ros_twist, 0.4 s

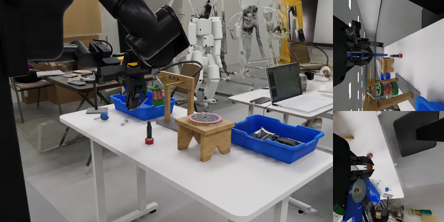R 298 -22 170, 17 49 -86, 25 82 52, 14. L 365 87 240, 2 -91 -41, 100 2 0, 12. Camera -436 -1059 540, 64 71 -30, 75 -67 -1

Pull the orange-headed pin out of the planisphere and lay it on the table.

right_twist: {linear: {x: 0.002, y: -0.072, z: -0.117}, angular: {x: -0.51, y: 0.37, z: -0.40}}
right_gripper: {position: 0.000}
left_twist: {linear: {x: 0.000, y: 0.000, z: 0.000}, angular: {x: 0.00, y: 0.00, z: 0.00}}
left_gripper: {position: 0.000}
